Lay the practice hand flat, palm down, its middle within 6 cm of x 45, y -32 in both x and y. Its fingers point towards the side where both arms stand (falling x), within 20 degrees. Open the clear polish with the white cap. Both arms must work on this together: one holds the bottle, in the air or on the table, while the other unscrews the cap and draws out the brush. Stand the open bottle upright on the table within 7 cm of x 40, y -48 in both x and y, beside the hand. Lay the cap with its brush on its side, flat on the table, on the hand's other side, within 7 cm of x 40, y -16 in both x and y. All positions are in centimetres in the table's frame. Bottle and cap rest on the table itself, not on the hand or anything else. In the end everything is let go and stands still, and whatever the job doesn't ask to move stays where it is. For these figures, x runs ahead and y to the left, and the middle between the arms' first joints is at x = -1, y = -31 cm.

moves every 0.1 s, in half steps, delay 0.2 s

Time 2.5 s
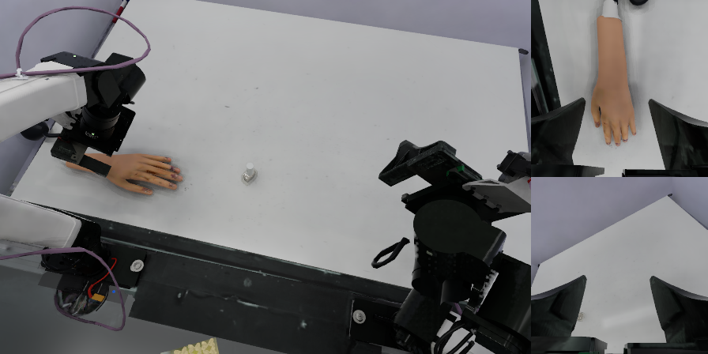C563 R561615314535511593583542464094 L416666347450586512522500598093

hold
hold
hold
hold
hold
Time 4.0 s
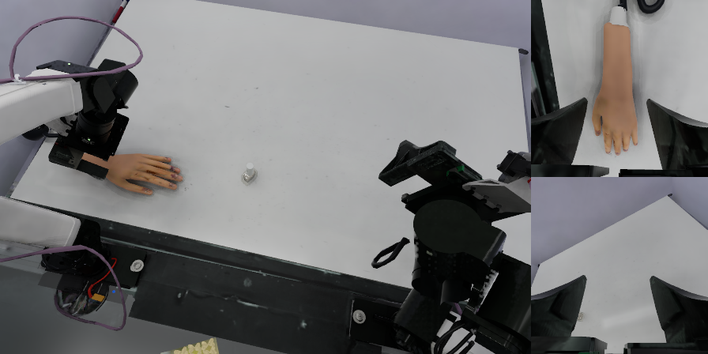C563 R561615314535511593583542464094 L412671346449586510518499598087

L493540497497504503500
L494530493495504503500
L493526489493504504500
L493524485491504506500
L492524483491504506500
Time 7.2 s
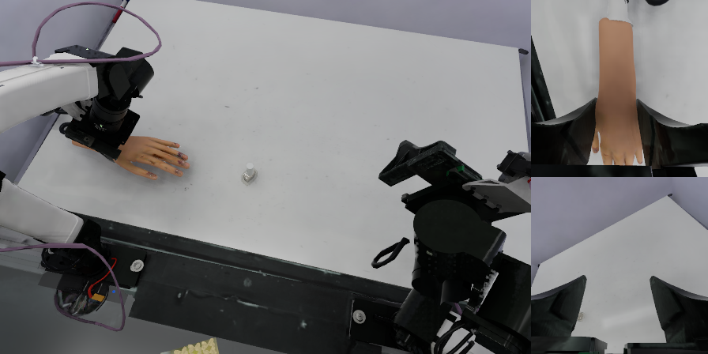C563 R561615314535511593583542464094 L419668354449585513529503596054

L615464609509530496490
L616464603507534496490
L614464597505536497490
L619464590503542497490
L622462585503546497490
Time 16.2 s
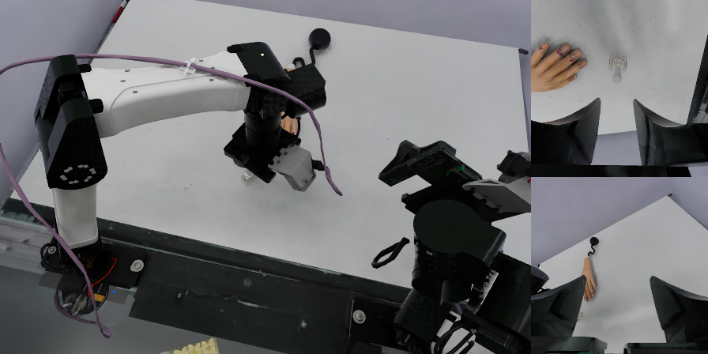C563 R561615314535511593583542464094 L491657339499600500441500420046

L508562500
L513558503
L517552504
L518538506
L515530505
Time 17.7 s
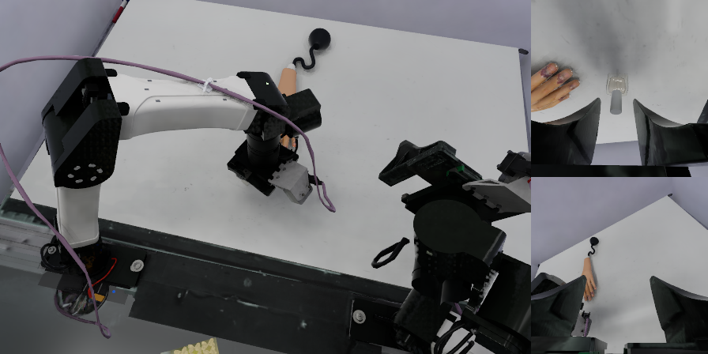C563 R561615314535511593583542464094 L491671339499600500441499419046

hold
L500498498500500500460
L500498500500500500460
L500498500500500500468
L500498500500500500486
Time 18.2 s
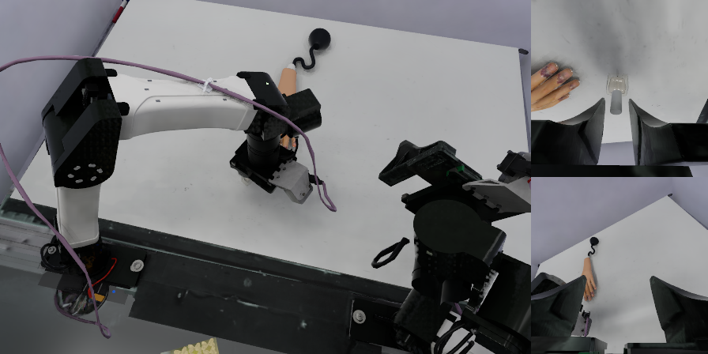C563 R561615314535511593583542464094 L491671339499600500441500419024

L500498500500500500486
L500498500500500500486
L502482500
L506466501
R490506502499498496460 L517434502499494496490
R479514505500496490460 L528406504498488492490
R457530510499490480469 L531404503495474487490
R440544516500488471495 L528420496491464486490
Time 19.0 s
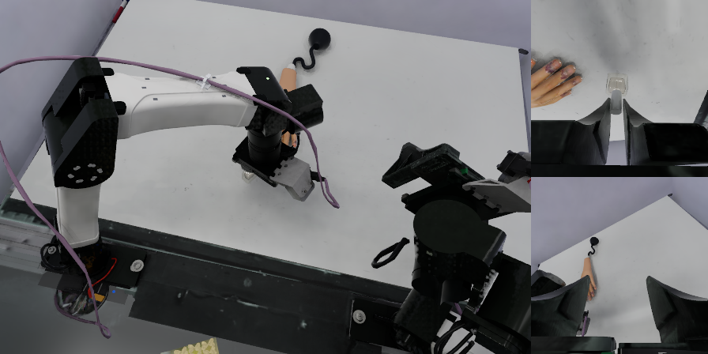C563 R560615314534511593584542465069 L492666340500600501442501418015

R423556522499486459500 L521442491485454487490
R414556526502486454500 L521454493482448486490
R404556528504484452500 L530456497483436477490
R400554529506482454500 L537454500481428471490
R396548528506480456500 L543454500482424467490
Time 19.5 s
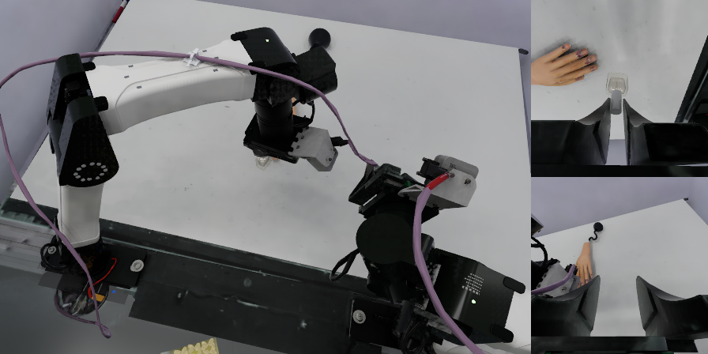C563 R546627317523508597595520475051 L499653340510599499461503408015

R392544529507478459500 L552450505486426464490
R389538527508476461500 L551452507490438465490
R389536527509474465500 L549450507492448467490
R397526523508474474500 L539454510496466472490
R408516519508474480500 L531456511501478475490
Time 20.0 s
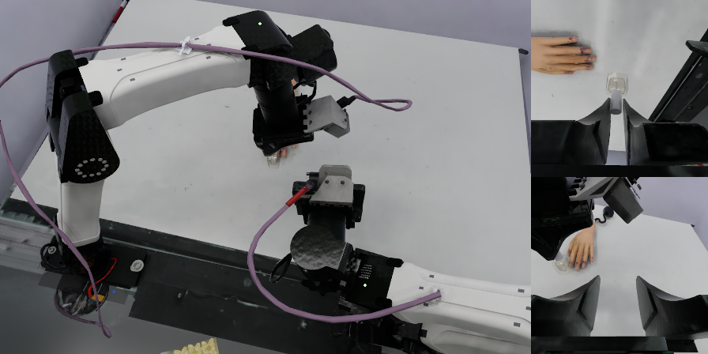C563 R526643323512504599597481489051 L503649339521598497501497400015

R423500515508478490500 L525456513503488479490
R431490514509480496500 L523458511504494481490
R447478510509486502500 L521458512504496481490
R462478504508490506500 L519458512504498483490
R474474502506492509500 L517462511504498483490
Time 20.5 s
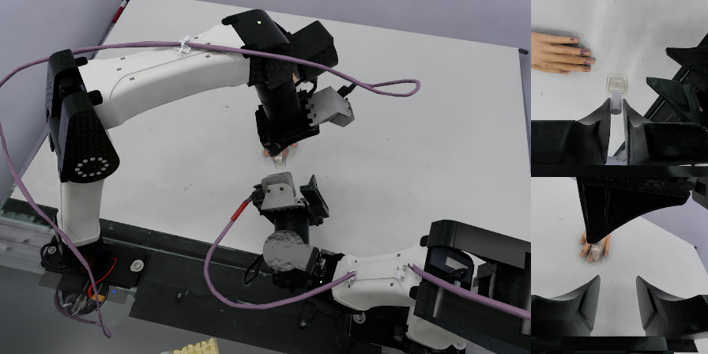C563 R514652326502503600592462500051 L505649339525597498512494401015

R478478501504494509500 L510468508505500487490
R478482501504494507500 L505478503504500491490
R480482501504494507500 L502490500
R482484500504494507500
R490490500 L500510500
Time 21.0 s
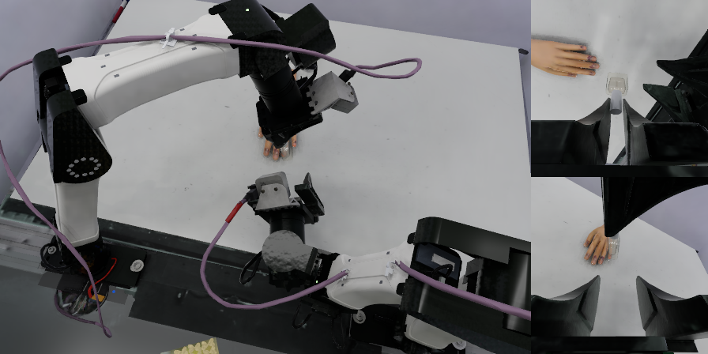C563 R512651327500501600593462501051 L508643340533594500513496401015

R494494499 L500512500
R498498500 L500512500
L500510500
L500510498
L500510498
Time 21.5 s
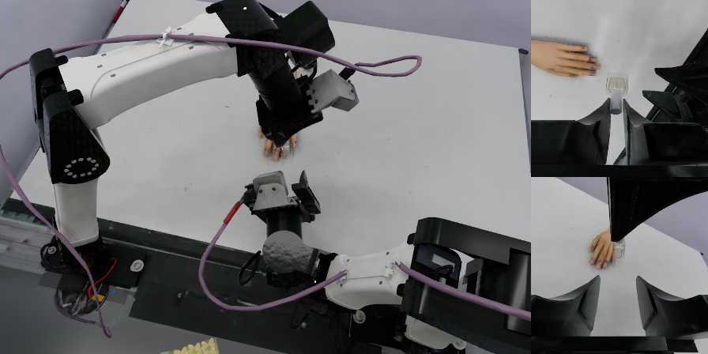C563 R510649327497500600594465503051 L508643340534594501513496401015

L498510500
L498510498
L500510498
L498510498
L498510498
L498510498
L498510500
L498510500
L498508498
L498506498
L500500500
hold
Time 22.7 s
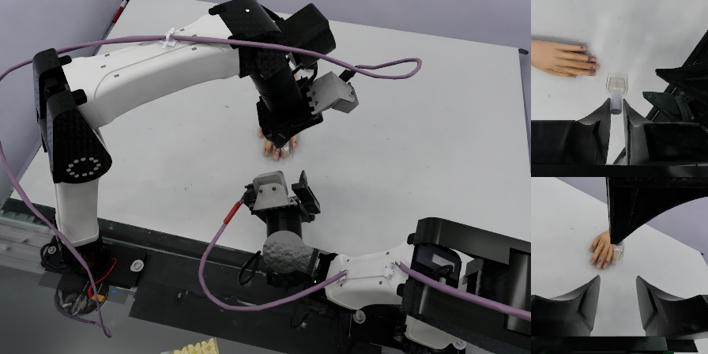C563 R510649327497500600594465503051 L508644340533594500513496401015

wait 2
R501504512496502499500
R499506523494502499500
R495508542491502498500
R495508559490504500500
R495510561492502500500 L500496502
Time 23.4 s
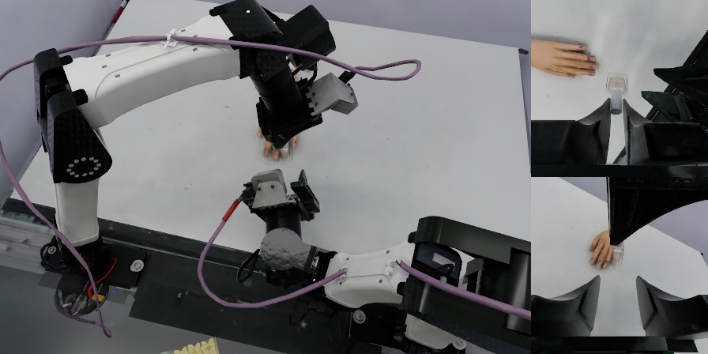C563 R510649328498501600593464503051 L507644340533595500513495401015

R492514557491498498500 L500496502
R494520544493496495500 L500496502
R492514539495496497500 L500496502
R492510526 L500496502
R492506518 L500496502
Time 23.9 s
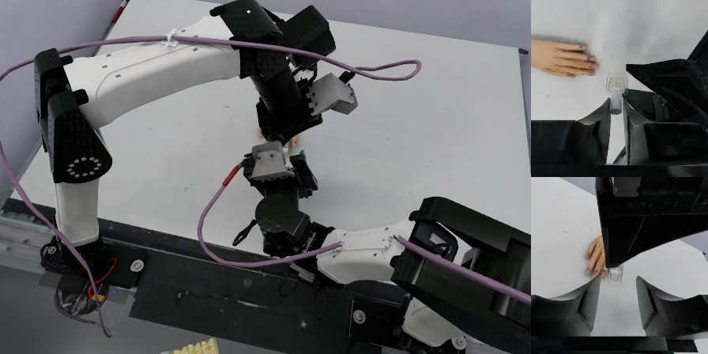C563 R510650339500505600593464501051 L507644340532595500513495401015

R492502512
R494500510 L502496500
R498500509
R499502506
R499502506
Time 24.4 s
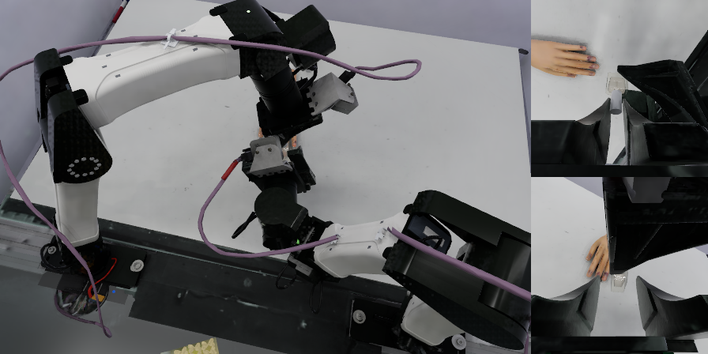C563 R509650341499505600593464503051 L508644340533595500513495401015

R499502506
R499502506
hold
hold
hold
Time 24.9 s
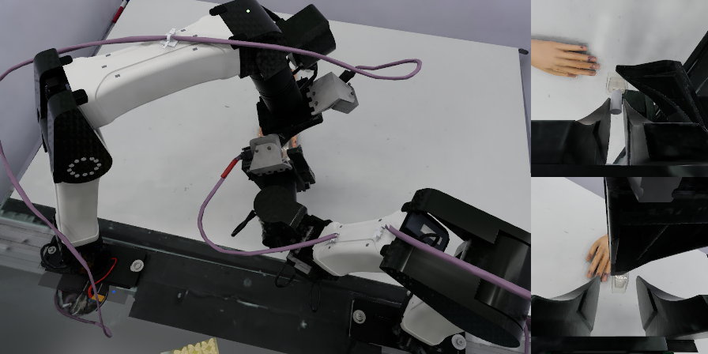C563 R509651341499506600593464503051 L508644340533594500513496401015

hold
R500500500500500500460
R500500500500500500460
R500500500500500500462
R498500498500498500481
R498500498500498500481
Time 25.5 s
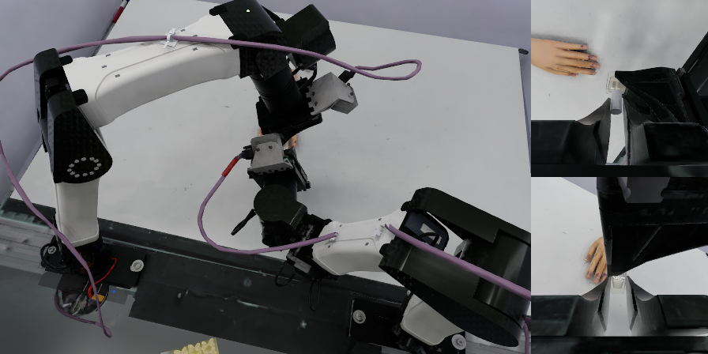C563 R510650342500505600594465502021 L507644341532595500513496401015

R498502498500498500481
L502500500494484499490
L502500500487466499490
L502500500475432499490
L504500499463404498490
L504500499454384498490
R502504498 L506502499452374496490
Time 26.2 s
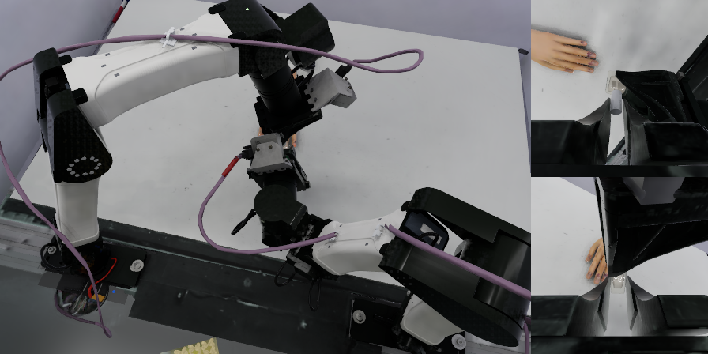C563 R509650342500505600594466502021 L507644340532595501527492404015

R502504498 L506500499450370497490
R503506497 L506498499450368497490
R503506497 L503498497450368495490
R503506497 L502494498452368495490
L501484496454370494490
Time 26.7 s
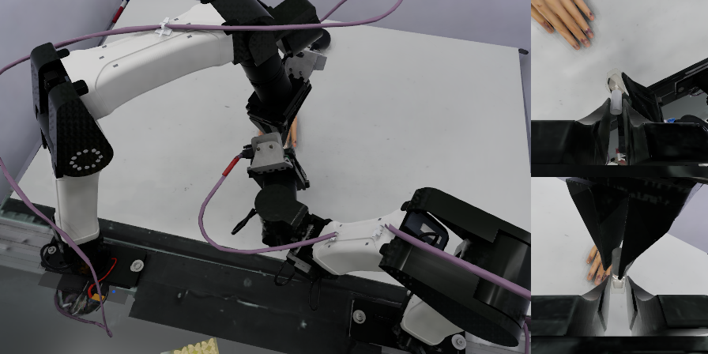C563 R509650342500505600594466502020 L507644341530595500582474450015

L499476496454370494490
R502496500 L499476496459386493490
R502496500 L501478496466404493490
R502496500 L501480496478436493490
L502486498486460493490
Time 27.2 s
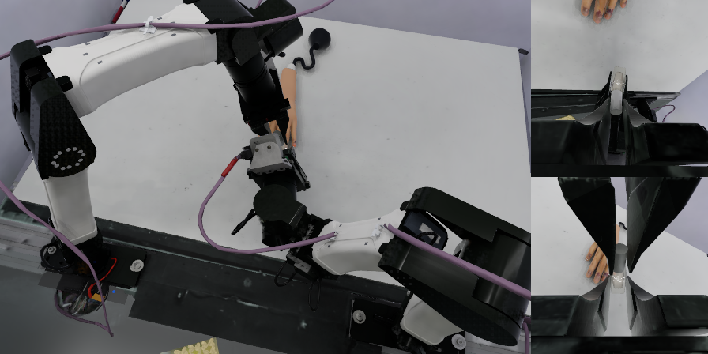C563 R509651342499506600593464503020 L506643341530595500593471524015

R502496500 L495496495491478496490
R502496500 L490500494492488500490
R502496500 L488500492494494499490
R502496500 L486498493496496501490
R502496500 L486500493
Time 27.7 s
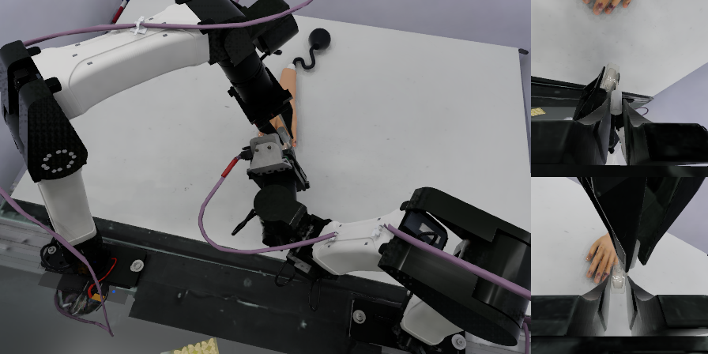C563 R509651342499506600593464503020 L508641341533594501584470545015

L489496496
L493498497
L496502499
L496504499
L498506498
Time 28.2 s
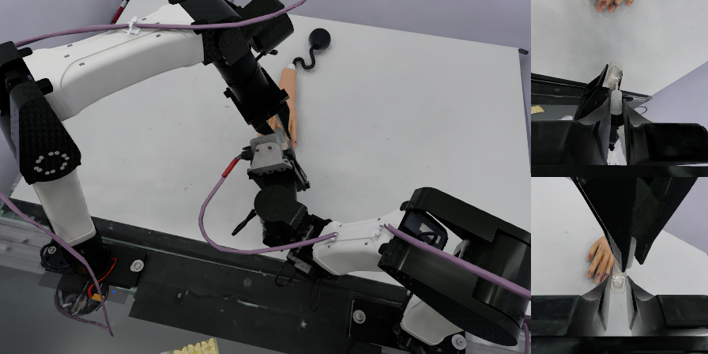C563 R509651342499506600593465503020 L507640340534594500583470546015

L498504498
L498504498
L498504498
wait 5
L492490500500504500490
L484478500502508500490
L477456499508526500490
L475434499516540498490
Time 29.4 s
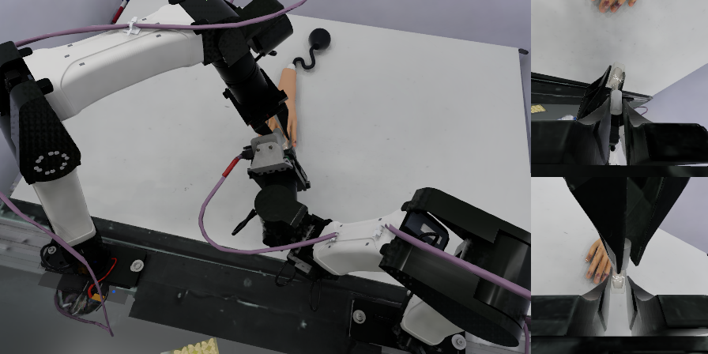C563 R509651342499505600594465502020 L506641340533595499584471546015

R510506508498496502490 L473432514531548499490
R520510516497492505490 L467452526542548505490
R538518530496480509490 L450502550557534516490
R553524543495472513490 L441528573574520520490
R560528556494462520490 L437546594587510521490
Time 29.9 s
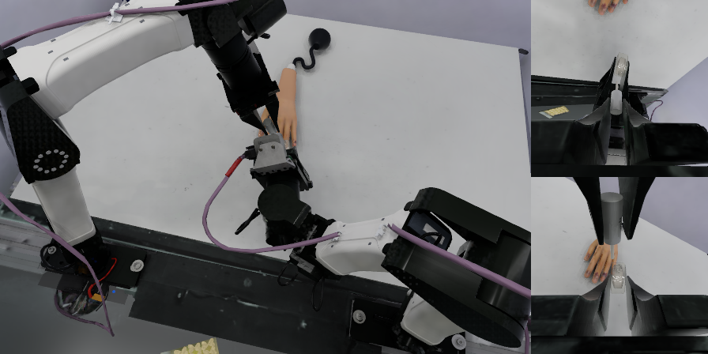C563 R512652343499506600593465504020 L501634341532595502592469525015

R554528559494452526490 L446550613597506519490
R545526562494442530490 L461546628602504518490
R538524559495436534490 L467542635606502517490
R529526557495432532490 L470534638608500515490
R525534554494428530490 L474524637609500512490
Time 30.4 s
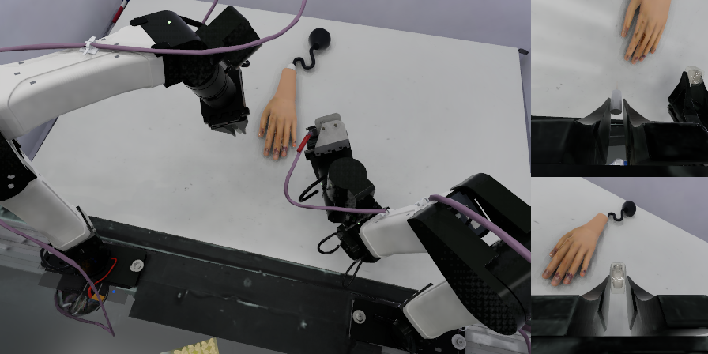C563 R533658355488512599595474515020 L485648351517591538598479506015

R520528553496426530490 L476514639611500512490
R520514561501426533490 L476504641613500509490
R514508554505432530490 L481498633608498506490
R509516541504438526490 L482496629605496503490
R492528518502450518490 L485506614590494500490
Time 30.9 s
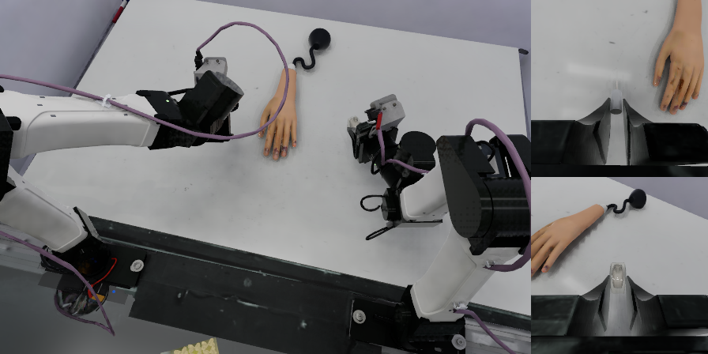C563 R550668368461514591591493540020 L475666366510564576599494492015

R482536504501460514490 L484522592576492501490
R476536495502470508490 L489520570561492498490
R481532496505478505490 L496510554552492492490
R486528501507486503490 L503496542540492487490
R493524504507490503490 L505494532530492487490
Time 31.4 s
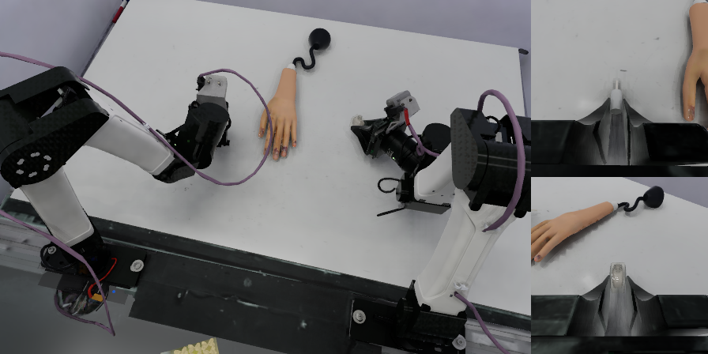C563 R552675372443511581582502558020 L471678378509537592599505488015

R495516505507492503490 L501494520520492489490
R497510505505494503490 L497494515515492493490
R497510503501494504490 L494494510509494496490
R496510501499494504490 L494496508508494498490
R496510501498494502490 L494496508508494498490
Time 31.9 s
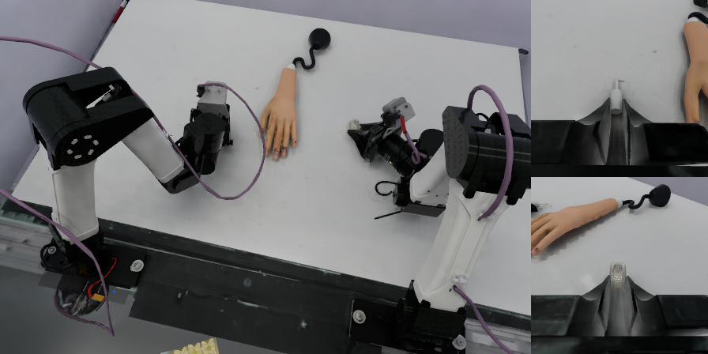C563 R551678372440508580580500560020 L473678382510525596599501489015

R496510501498494502490 L494496508506494499490
R498510500498494502490 L494496508506494499490
R498510500 L495496505504494499490
R500510498 L497496505
R499510496 L500496502
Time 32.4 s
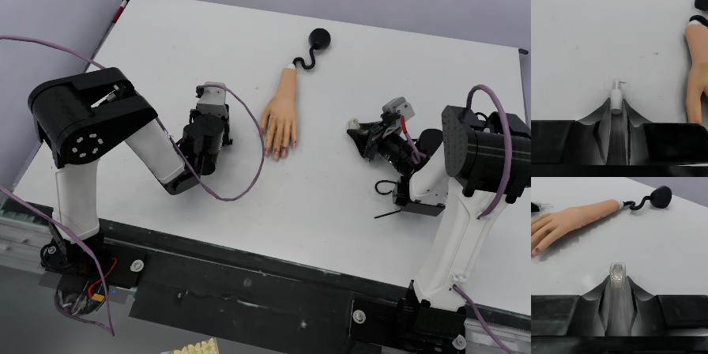C563 R551678373439507579579500561020 L472678383509523597600501491015

R499510496 L502496502
R500510498 L504496501
R500510498 L504498501
R500510498 L504498501
R500510498 L504498501
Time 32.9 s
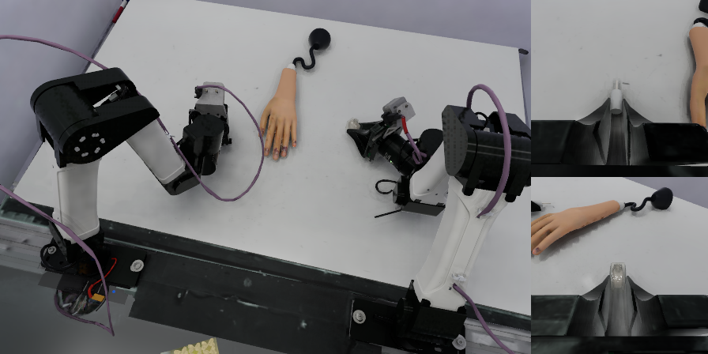C563 R551678373438507578578500562020 L471678383507522597600501493015

R502510498 L504498501
R500510498 L504498501
R499508496 L504498501
R499508496 L504498501
R499508496 L504498501
R499508496 L504498501
R499508496 L504498501
R499508496 L504498501
R499508496
R499508496
R499508496
R499508496
R499508496498500500527 L502500500500502500522
R499506496498500500527 L502500500500502500522
R500504498498500500525 L502500500500502500521
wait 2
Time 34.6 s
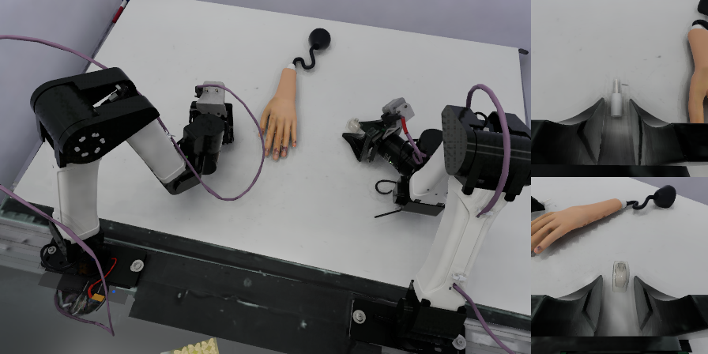C563 R550678372437507577577501563045 L472678383507522597600501493035

hold
hold
R510490491 L499488494
R520482479 L497474486
R528470469 L498460480
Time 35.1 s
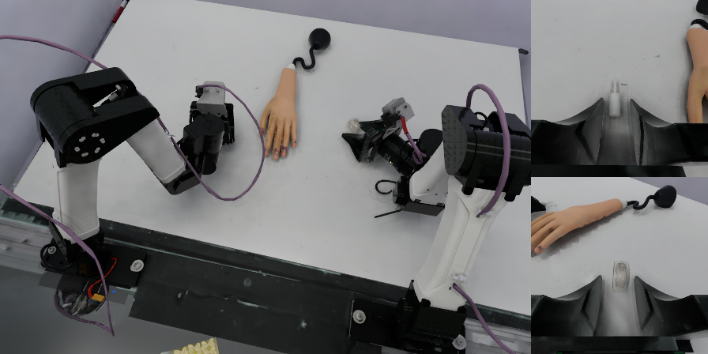C563 R550678372437507577577501563046 L472678383508522597600501492036

R532458462497502497500 L494446473498498500500
R529440467494502493500 L491444467492498502500
R524426472493500489500 L481454461487496505500
R522404479494498481500 L472460457479494509500
R523390483495496477500 L471462453474494510500
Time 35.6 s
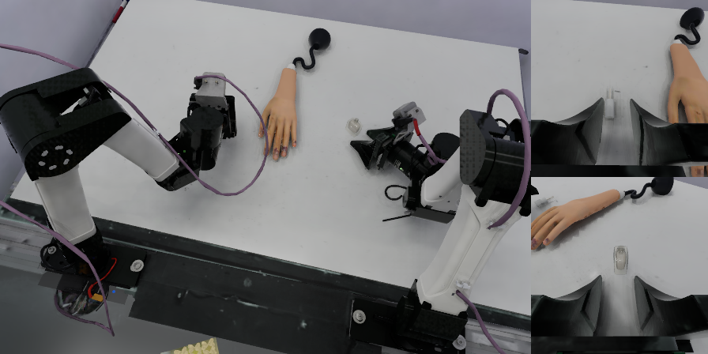C563 R555677366439514578579508561046 L474668381511520597599498489036

R521400483495494477500 L474468457472492511500
R520416487495496479500 L478472464476492510500
R514446497500496484500 L480494474480492511500
R509462502506496488500 L477514479484494512500
R509464512512498489500 L478518486490494509500
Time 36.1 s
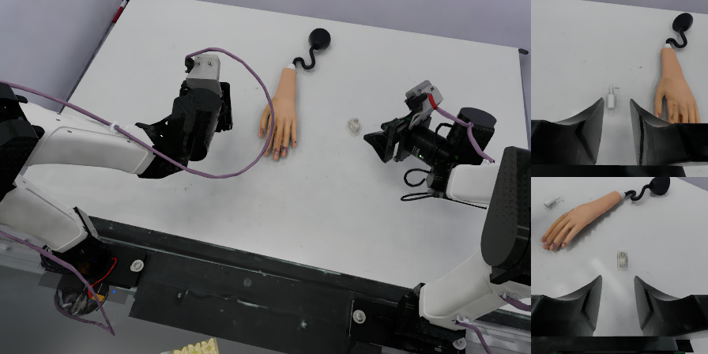C563 R558664361440528575579508561046 L474656376511530595599497489036

R511452522520498489500 L484506491495494505500
R513442530526500490500 L488498494498494500500
R514436536530500489500 L491496496
R514436534530500489500 L491492498
R513444530526500490500 L494490499
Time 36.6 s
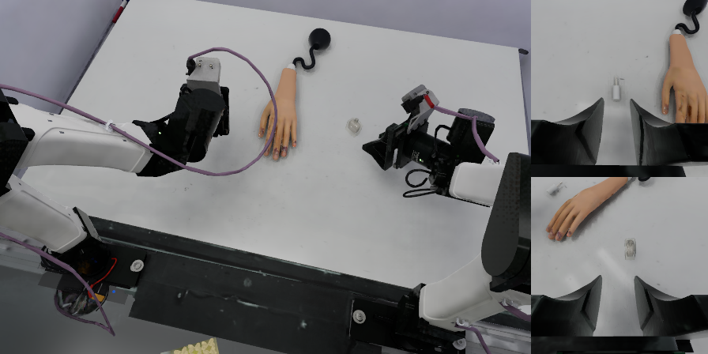C563 R558667357439535571578513561046 L471660374509536593600501490036

R509462521521500493500 L496490501
R505484511512500497500 L498494502
hold
R498506498
R497512495
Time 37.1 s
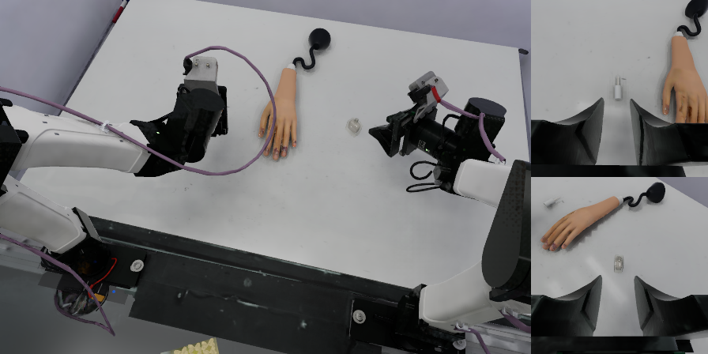C563 R560658362441527576579500562046 L470658373507536593600500492036

R496514493494500501500
R496514493492500502500
R496514493492500502500
R496514493492500502500
R496514493492500502500
R496512493494500501500
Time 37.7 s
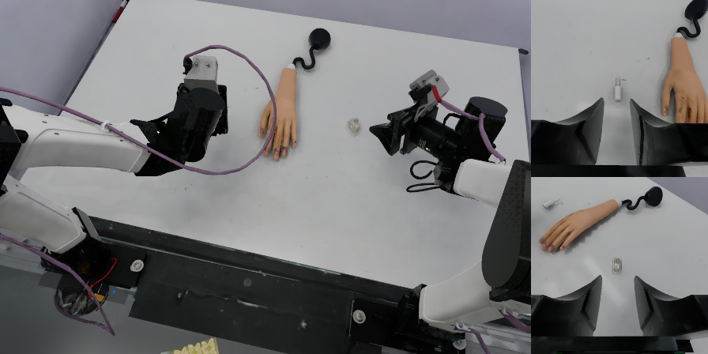C563 R560658363441527576579499562046 L471658373507535593600500493036

R497510495
R497508497
R497506497
R500506498
R500506498
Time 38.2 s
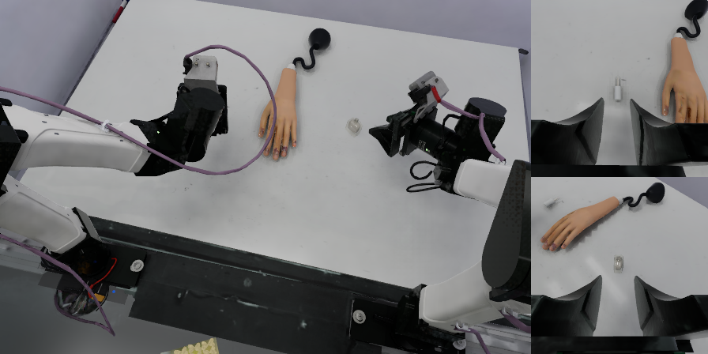C563 R560658362441528575579501562046 L471658373507535593600500493036

R500504498
hold
hold
hold
hold
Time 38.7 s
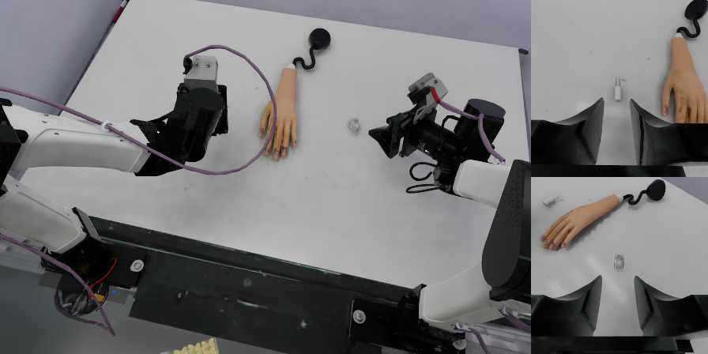C563 R560659362441529575579501561046 L471658373507535593600500493036

hold
hold
hold
hold
hold
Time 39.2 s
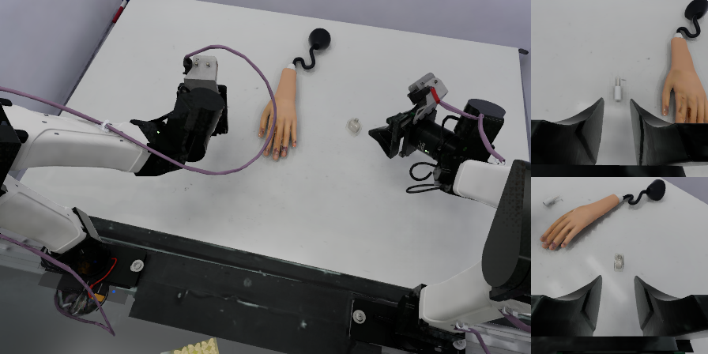C563 R560659362441529575579501561046 L471658373507535593600500493036

hold
hold
hold
hold
hold
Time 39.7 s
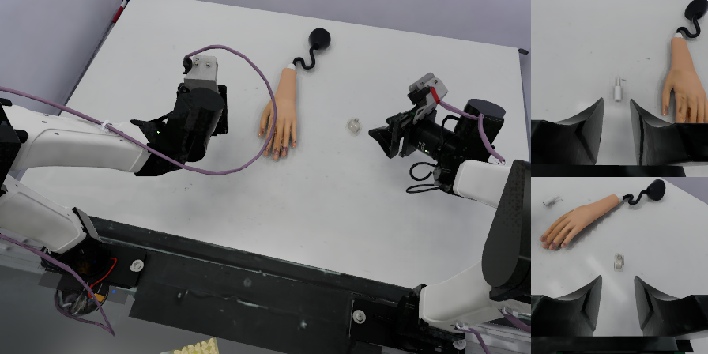C563 R560659362441529575579501561046 L471658373507535593600500493036

done
